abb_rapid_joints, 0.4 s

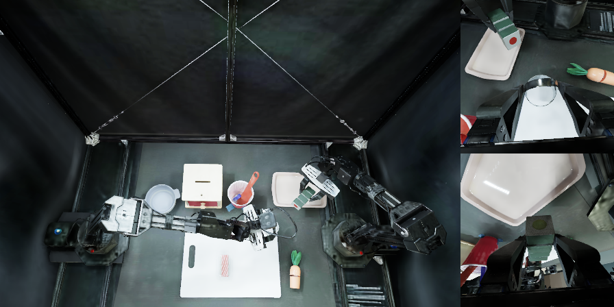R joints -62 -18 45 21 68 64, 148 -299 111, -24 25 -94, -69 -72 -2, 36. L joints -2 28 -5 41 19 -49, 29 -160 120, 19 -76 -63, -97 -23 -1, 54. Camera -200 13 1244, 42 -2 -91, 1 -100 2
T_ROB_R: MoveAbsJ [-61.5,-18.1,45.1,20.9,68.4,64.2], vmax, fine, tool0;
T_ROB_R: g_MoveTo 36.1;
T_ROB_L: MoveAbsJ [-1.5,27.8,-4.5,40.9,18.9,-48.8], vmax, fine, tool0;
T_ROB_L: g_MoveTo 53.7;

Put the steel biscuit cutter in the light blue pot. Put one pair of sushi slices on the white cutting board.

T_ROB_R: MoveAbsJ [-43.1,-31.7,45.9,20.8,74.8,85.7], vmax, fine, tool0;
T_ROB_R: g_MoveTo 0.0;
T_ROB_L: MoveAbsJ [-4.5,10.4,11.9,33.0,16.9,-38.8], vmax, fine, tool0;
T_ROB_L: g_MoveTo 41.5;
